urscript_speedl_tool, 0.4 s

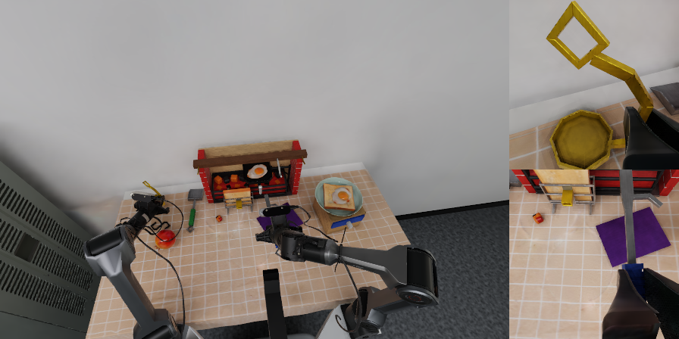R 44 749 376, -13 78 61, 98 2 19, 18. L -429 862 586, 18 38 91, 98 1 -20, 9. Camera 939, -2 76 65, 100 3 0

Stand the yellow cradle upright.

speedl(in_tool([0.000, 0.000, 0.000, 0.00, 0.00, 0.00]), a=5) # right
rq_move(255) # right
speedl(in_tool([-0.026, 0.003, -0.001, 0.01, 0.01, -0.01]), a=5) # left
rq_move(255) # left
